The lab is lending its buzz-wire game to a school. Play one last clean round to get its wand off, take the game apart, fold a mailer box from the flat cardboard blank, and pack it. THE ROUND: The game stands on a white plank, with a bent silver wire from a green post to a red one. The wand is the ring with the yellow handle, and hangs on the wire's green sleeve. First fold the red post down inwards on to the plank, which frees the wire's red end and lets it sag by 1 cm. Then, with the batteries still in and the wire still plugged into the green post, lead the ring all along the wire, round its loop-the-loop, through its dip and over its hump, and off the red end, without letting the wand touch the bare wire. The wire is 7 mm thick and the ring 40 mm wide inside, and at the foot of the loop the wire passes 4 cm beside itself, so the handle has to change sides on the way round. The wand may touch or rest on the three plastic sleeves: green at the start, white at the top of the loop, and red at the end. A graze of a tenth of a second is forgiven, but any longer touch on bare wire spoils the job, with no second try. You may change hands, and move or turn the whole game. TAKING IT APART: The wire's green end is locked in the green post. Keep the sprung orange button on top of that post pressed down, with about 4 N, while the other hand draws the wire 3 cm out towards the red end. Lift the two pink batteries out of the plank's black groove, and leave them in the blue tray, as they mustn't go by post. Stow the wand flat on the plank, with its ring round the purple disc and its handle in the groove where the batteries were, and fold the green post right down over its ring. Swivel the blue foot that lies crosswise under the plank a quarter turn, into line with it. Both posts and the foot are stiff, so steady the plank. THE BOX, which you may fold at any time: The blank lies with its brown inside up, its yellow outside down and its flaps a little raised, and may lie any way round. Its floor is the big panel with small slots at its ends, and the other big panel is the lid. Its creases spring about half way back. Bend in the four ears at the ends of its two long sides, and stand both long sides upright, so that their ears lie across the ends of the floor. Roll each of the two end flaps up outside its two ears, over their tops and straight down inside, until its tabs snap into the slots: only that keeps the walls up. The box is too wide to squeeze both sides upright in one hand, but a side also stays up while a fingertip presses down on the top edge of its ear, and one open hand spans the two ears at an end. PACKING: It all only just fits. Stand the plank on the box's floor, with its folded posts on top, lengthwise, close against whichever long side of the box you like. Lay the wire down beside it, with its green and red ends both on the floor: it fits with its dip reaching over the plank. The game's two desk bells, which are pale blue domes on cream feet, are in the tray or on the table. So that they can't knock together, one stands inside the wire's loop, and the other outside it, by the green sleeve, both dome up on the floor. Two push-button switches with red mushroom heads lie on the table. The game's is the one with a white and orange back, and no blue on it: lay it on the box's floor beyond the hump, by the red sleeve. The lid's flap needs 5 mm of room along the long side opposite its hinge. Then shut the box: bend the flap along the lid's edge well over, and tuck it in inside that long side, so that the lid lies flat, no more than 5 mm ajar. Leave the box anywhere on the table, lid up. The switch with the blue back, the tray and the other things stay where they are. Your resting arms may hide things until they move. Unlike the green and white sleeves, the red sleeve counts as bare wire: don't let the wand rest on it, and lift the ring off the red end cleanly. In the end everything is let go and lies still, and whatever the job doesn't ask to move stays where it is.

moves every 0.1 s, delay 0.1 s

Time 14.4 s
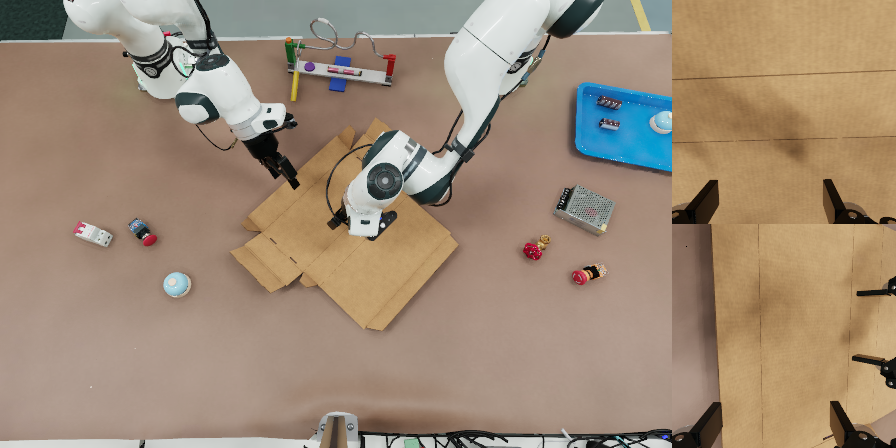C569 R465741370536586465562450440088e396603443 L503755356481596522429501430085e590628412

R499500505 L491520498502499505500
R500498502 L491515498502499505500
R500497500 L491514499502499505500
R500497500 L491514500502499505500
R500497500 L491515500502499505500
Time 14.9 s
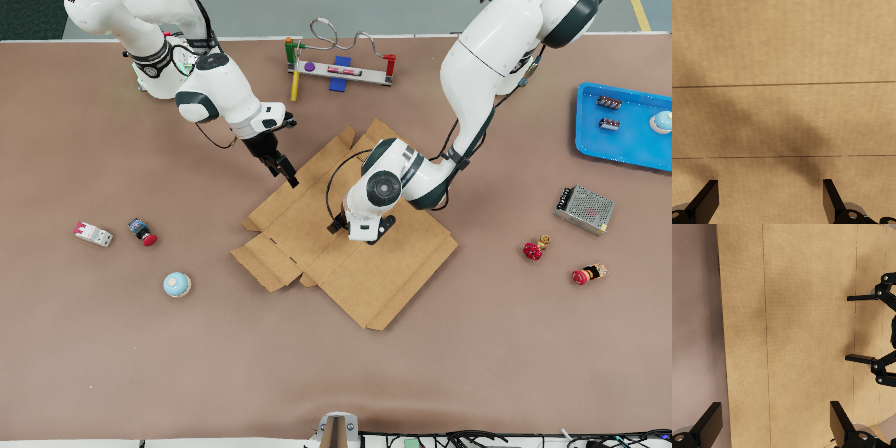C569 R465741371536587465561450438088e396603444 L502759355480596522429501429085e589631410

R500497500 L492516500502500505500
R499497500 L493515502503500504500
R499498500 L495513503504500504500
L494511503503500504500
L494511503503500504500
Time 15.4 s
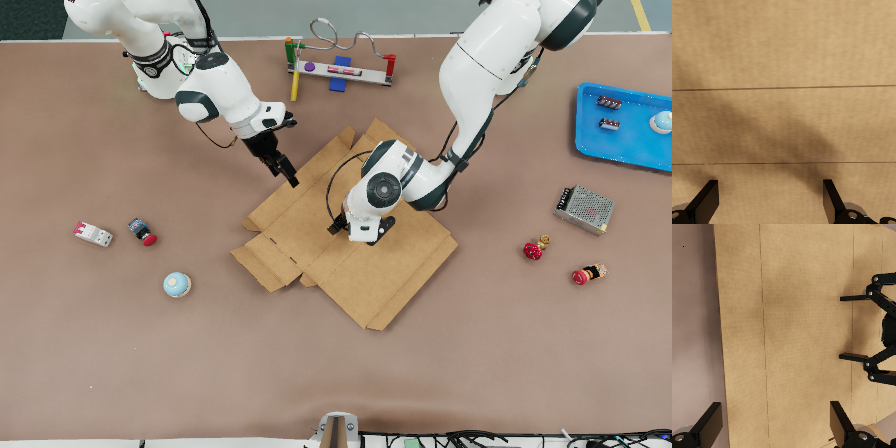C569 R465740371536586465561450438088e396603444 L502760355480596522429501429085e588632410

L494511503503500504500
L495511503503500504500
L495511503503500504500
L495511503503500503500
L495511503502500502500
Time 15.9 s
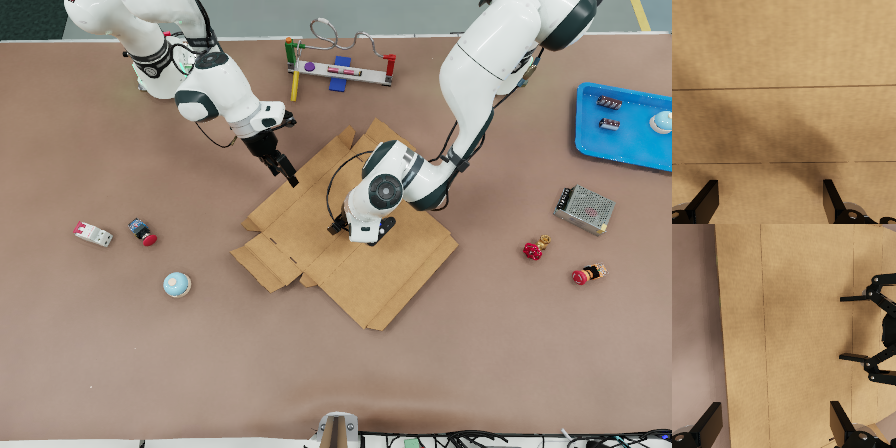C569 R465740371536587465561450438088e396602444 L502760355478595523429501429085e588632410

L496511503
L497511503
L497511503
L497511503
L497511503
